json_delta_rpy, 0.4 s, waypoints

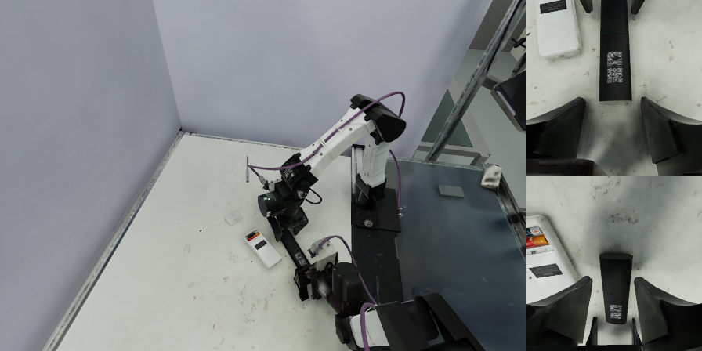R 254 -126 34, 15 -15 -98, -81 -58 -4, 51. L 175 -16 19, 54 -72 -44, -80 -60 0, 72. Camera 234 381 826, 12 -67 -73, -98 -19 1

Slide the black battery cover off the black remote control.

{"right": {"position": {"x": -1.3, "y": 6.5, "z": 6.8}, "rotation": {"roll": 1.8, "pitch": 0.9, "yaw": 0.5}}, "left": {"position": {"x": 7.3, "y": -10.5, "z": 0.1}, "rotation": {"roll": -1.9, "pitch": -1.5, "yaw": -0.5}, "grip": 0.80}}
